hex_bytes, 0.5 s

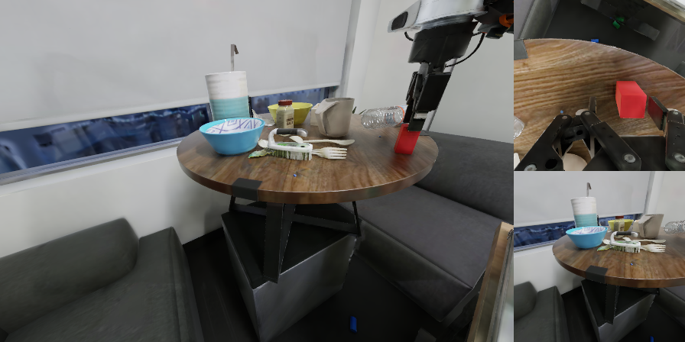R 328 106 372, 3 100 1, -50 2 -87, 64. Camera 168, -3 47 88, 100 7 0

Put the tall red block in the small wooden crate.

8058018437F6802801460
